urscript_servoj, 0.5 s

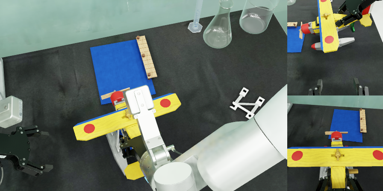R joints 101 12 -128 -115 131 -29 -68, 427 5 122, 76 11 -64, 14 -99 0, 30. L joints -72 58 89 -77 -40 -2 -64, 438 202 114, 2 -72 -69, -100 -2 0, 70. Camera 98 64 821, 51 -12 -85, -23 -97 0
servoj([1.7543, 0.2060, -2.2307, -2.0076, 2.2920, -0.5092, -1.1846]) # right
rq_move(147) # right
servoj([-1.2602, 1.0106, 1.5524, -1.3494, -0.6946, -0.0408, -1.1160]) # left
rq_move(2) # left

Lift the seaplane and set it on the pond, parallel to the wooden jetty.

servoj([1.7984, 0.2663, -2.1213, -1.8393, 2.3681, -0.2940, -1.1221]) # right
rq_move(255) # right
rq_move(1) # left
